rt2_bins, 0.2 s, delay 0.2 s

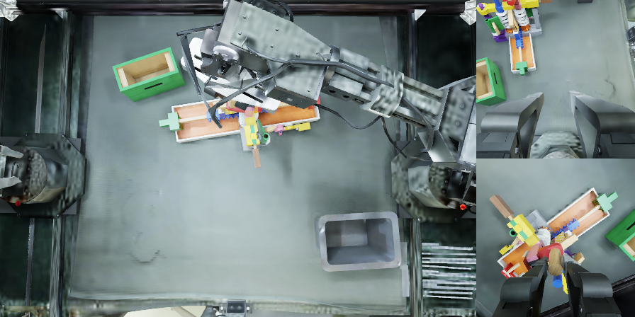R 134 7 223, -1 2 -100, 46 89 1, 17. L 8 309 319, 0 -69 -73, -100 1 0, 26. Camera -5 -7 717, 7 1 -100, 1 -100 0

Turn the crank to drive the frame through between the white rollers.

0 131 126 128 128 128 99 212 128 128 128 128 128 128 151
